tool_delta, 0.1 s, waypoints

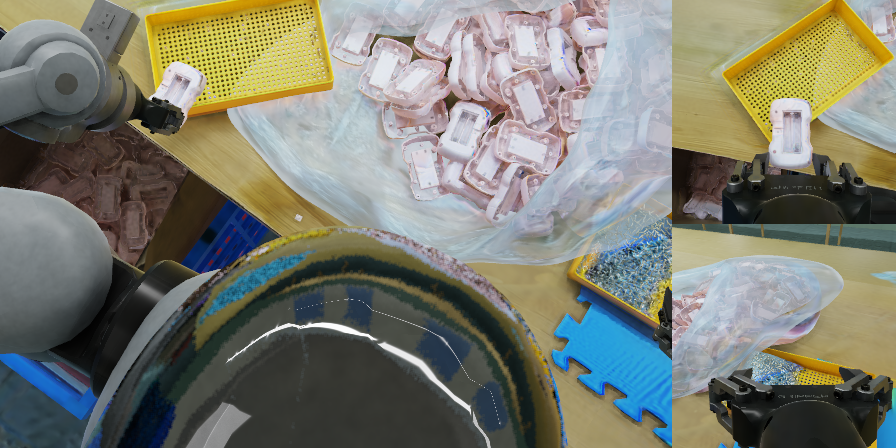R 432 877 73, 17 59 79, 98 1 -21, 102. L -223 936 315, 13 97 21, 89 -1 -45, 52. Camera 1030, 0 98 18, 100 0 0

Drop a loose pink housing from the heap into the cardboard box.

L479466495500504503463
